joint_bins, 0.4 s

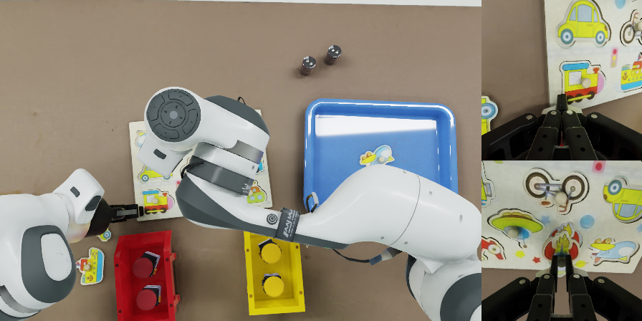R joints -1 78 84 -68 -83 99 -123, 597 103 50, 13 8 -99, -21 98 5, 12. L joints -29 -3 3 -148 -52 151 18, 429 207 19, 7 -45 -89, 9 -89 45, 1. Camera 423 -11 867, 14 0 -99, 0 -100 1

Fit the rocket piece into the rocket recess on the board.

128 130 127 128 127 130 129 0 128 128 128 128 128 128 128 1
